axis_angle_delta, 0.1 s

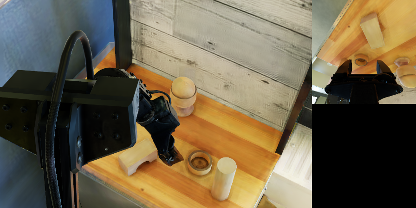R 320 87 65, 25 -36 -90, 70 70 -9, 55. Camera -15 -104 681, 50 33 -80, 55 -84 0

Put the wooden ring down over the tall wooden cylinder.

position: 1.0 -1.2 0.2; rotation: -0.60 -0.58 -0.55 9.2; gripper: 5.6
